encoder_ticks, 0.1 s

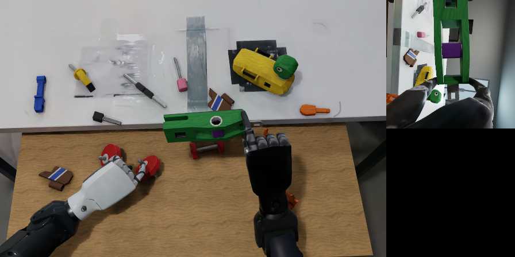R joints -12 -4 15 4 -85 3 -44, 478 -102 167, 94 31 -15, 13 10 99, 51, tips 0 95 172, 1 163 187, -13 98 116, -31 103 119, -51 105 116. L joints -21 41 -48 13 90 6 38, 447 130 -11, 61 -44 -66, 8 -79 60, 30, tips 36 91 174, 37 139 184, 37 94 119, 53 96 115, 70 102 111. Camera 126 -17 905, 42 2 -91, 4 -100 0
1908,2003,2222,2092,1084,2087,1551,51,0,95,172,1,163,187,-13,98,116,-31,103,119,-51,105,116,1808,2509,1506,2191,3074,2114,2485,30,36,91,174,37,139,184,37,94,119,53,96,115,70,102,111

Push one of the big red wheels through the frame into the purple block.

1908,2003,2222,2092,1084,2087,1551,2,1,95,172,1,162,187,-13,98,116,-31,103,119,-51,105,116,1799,2492,1504,2223,3081,2117,2499,35,36,92,174,37,139,184,37,94,119,53,96,115,70,102,111
